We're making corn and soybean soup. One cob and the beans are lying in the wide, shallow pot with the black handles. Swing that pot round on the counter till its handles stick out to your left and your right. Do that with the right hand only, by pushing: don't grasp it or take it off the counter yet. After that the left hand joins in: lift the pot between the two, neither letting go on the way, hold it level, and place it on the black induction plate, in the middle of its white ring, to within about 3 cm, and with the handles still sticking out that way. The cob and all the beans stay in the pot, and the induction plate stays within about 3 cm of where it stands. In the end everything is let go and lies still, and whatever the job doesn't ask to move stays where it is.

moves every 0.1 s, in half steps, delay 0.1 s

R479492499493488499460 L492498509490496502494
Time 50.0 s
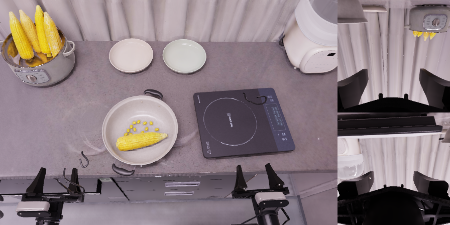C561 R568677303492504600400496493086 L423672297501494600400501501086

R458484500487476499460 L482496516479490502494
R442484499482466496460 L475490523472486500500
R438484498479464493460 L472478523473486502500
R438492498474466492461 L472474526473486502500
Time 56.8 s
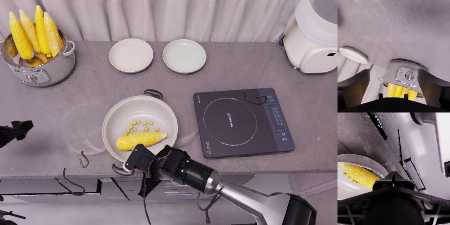C561 R486690300467593518454501411000 L387668329517570570405530492081

R469516506
R453498505501498504500
R435482506503498508500
R425472511506498514500
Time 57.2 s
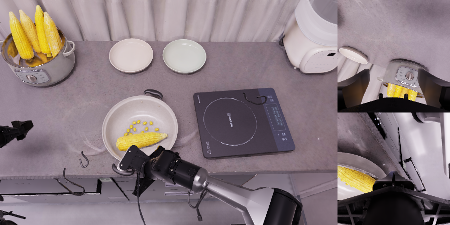C561 R479695301466593517455501411000 L387668329517570570405530493081

R421464518507500518500
R417458525510502521500
R442456519509502517500
R445452522509504517500
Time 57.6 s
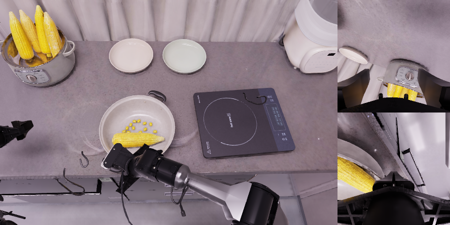C561 R466697304461590519455500411000 L387668329517570570405530493081

R442446528510504518500
R435442535512506520500
R434438536512508522500
R438434537512508522500
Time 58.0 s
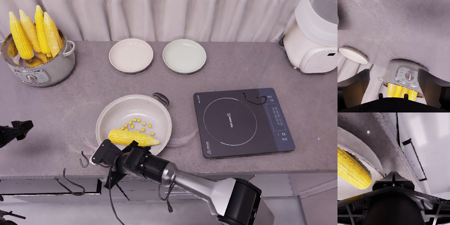C561 R456697308458588522453500412000 L387668329517570570405530493081

R440432536513510521500
R447428537513510521500
R451428536513510518500
R458426534513510518500
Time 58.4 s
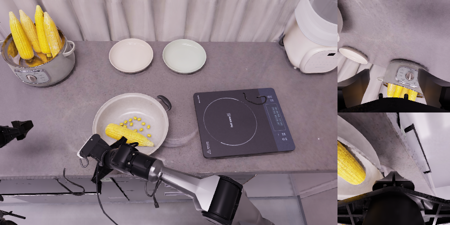C561 R447696314455585527448499415000 L387668329517570570405530493081

R458424534513508518500
R461424534514508520500
R461422534516506518500
R489404506513504515500
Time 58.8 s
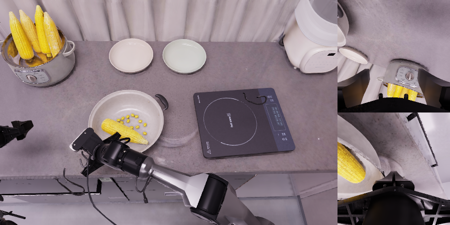C561 R440696319454583532443499418000 L387668329517570570405530493081

R517388477513500513500
R551366474510504510500
R575346481509508511500
R562362494507508513500
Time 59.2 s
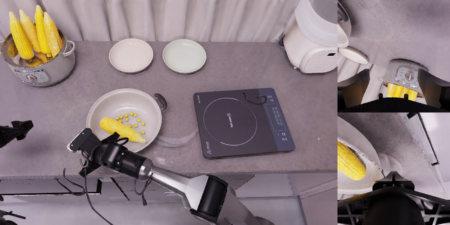C561 R443689316454582533442501418000 L387668329517570570405530493081

R567386520507512510500
R573408546507518507500
R584416560506520506500
R587418568507520507500
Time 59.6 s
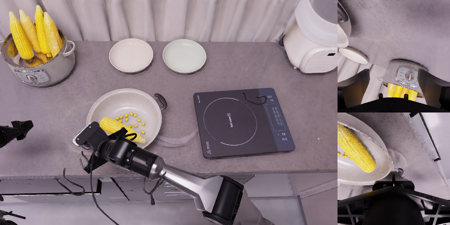C561 R451683320456582536437501422000 L387668329517570570405530493081

R586420570507518507500
R583424570507518507500
R580430567507516507500
R579432566507514507500
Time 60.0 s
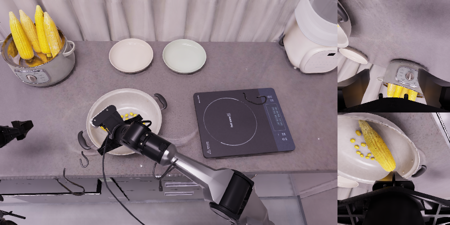C561 R461681333460582541429501429000 L387668329517570570405530493081

R577434564507512507500
R576434566507512507500
R574436564507510507500
R573436563507510507500
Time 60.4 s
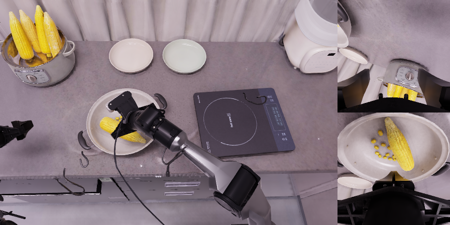C561 R471681344464583543424501434000 L387668329517570570405530493081

R571436564507510507500
R570438566507510507500
R569442564506510506500
R569446564506510506500
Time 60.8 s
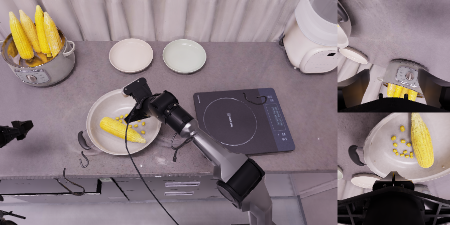C561 R481680356466583544421500439000 L387668329517570570405530493081

R564444560507508507500
R559444554509506506500
R547440538509504506500
R540440528509504506500
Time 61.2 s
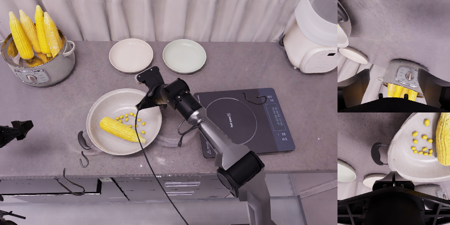C561 R489681367468583546418500443000 L387668329517570570405530493081

R534438522507504507500
R531438519507504507500
R530438515509502506500
R526438511510502507500
